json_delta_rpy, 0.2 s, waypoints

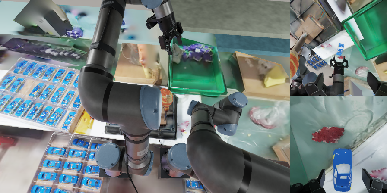R 262 -375 55, 16 14 -98, -66 75 0, 75. L 453 -147 424, -30 -40 -87, 79 -62 1, 88. Camera -136 -4 966, 51 0 -86, 1 -100 0

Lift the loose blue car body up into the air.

{"right": {"position": {"x": -0.1, "y": 1.0, "z": -24.8}, "rotation": {"roll": 0.0, "pitch": 0.1, "yaw": 0.1}}, "left": {"position": {"x": 0.0, "y": 0.1, "z": 0.1}, "rotation": {"roll": 0.1, "pitch": 0.1, "yaw": 0.1}}}
